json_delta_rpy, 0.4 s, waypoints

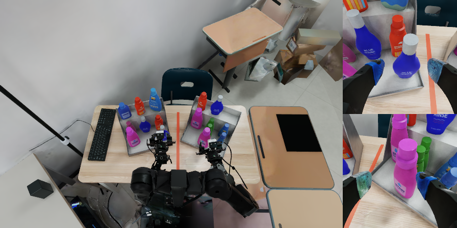R 283 -165 255, 92 17 -36, 19 -98 0, 60. L 333 110 225, 90 10 -42, 11 -99 0, 61. Camera -180 11 1345, 51 3 -86, 3 -100 -2

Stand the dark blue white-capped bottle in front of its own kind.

{"right": {"position": {"x": -10.9, "y": -25.1, "z": 10.2}, "rotation": {"roll": 0.0, "pitch": -0.8, "yaw": -3.2}, "grip": 0.66}, "left": {"position": {"x": -0.1, "y": -1.2, "z": -0.7}, "rotation": {"roll": 0.2, "pitch": -0.2, "yaw": -0.4}}}
